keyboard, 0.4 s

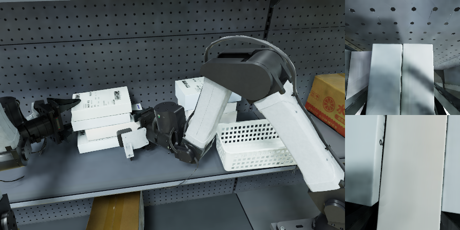R -114 452 634, -66 18 72, -14 -98 13, 62. L -270 394 601, 65 5 76, 2 -100 6, 68. Camera 503, 0 56 83, 100 0 0

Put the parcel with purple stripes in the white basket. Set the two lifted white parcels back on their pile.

R> a2 f1 s2 L> r8 x18
